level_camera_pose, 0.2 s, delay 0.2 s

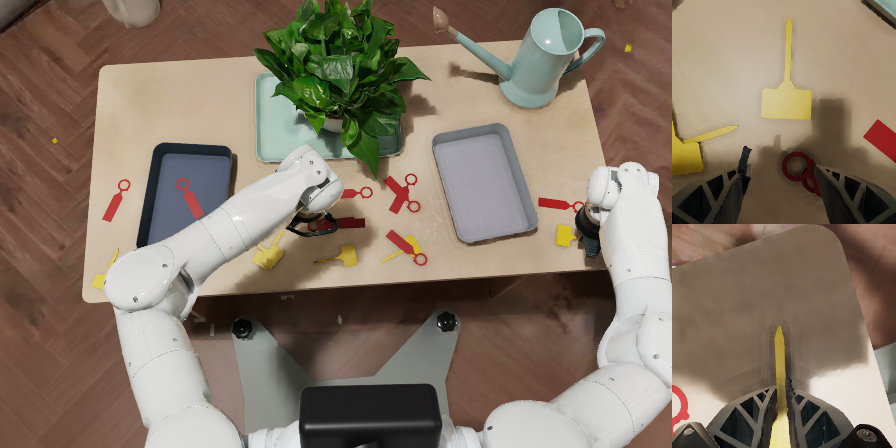R 529 1158 350, 13 99 -4, -25 -1 -97, 5. L -72 1107 382, -10 99 10, 74 1 67, 41. Camera 1177, 0 95 31, 100 0 0
R632789338513599496475499403005 L482777346490599510574501567041

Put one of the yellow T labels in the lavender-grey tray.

R633779338513599497474500403000 L500776343490599510573501569041
